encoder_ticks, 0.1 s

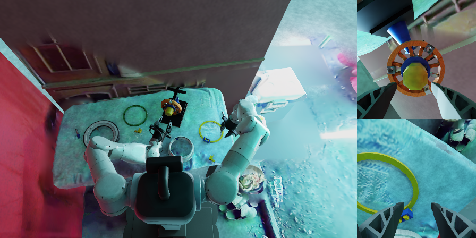R joints 10 -51 -71 -54 -134 41 -52, 424 -357 77, -14 30 -94, -90 -43 0, 42. L joints 23 -61 34 -93 136 13 -69, 502 2 164, 94 -35 1, 30 81 50, 51. Camera -169 -33 1320, 50 -3 -86, -5 -100 0
2158,1471,1246,1435,522,2517,1454,42,2313,1356,2440,988,3597,2198,1265,51

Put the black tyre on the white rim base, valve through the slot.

2158,1471,1246,1435,522,2517,1454,41,2314,1362,2443,978,3602,2196,1259,50
